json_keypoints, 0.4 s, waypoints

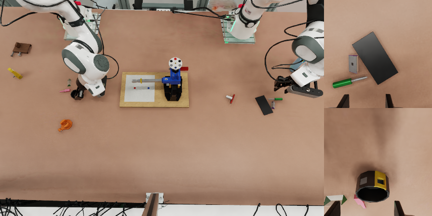R 451 -437 64, 0 -62 -78, 100 -1 1, 70. L 463 623 133, 0 -1 -100, -25 -97 1, 50. Camera 840 27 936, -32 0 -95, -1 100 0
{"right": {"points": [450.3, -362.5, 157.4, 405.5, -436.9, 63.2, 495.6, -437.7, 64.0]}, "left": {"points": [462.3, 623.9, 253.3, 454.2, 589.0, 133.5, 471.3, 656.7, 133.0]}}

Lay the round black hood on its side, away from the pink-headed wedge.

{"right": {"points": [454.4, -357.3, 153.5, 410.9, -434.5, 60.7, 501.4, -434.3, 62.3]}, "left": {"points": [462.2, 623.8, 253.1, 454.2, 588.9, 133.4, 471.3, 656.5, 132.9]}}
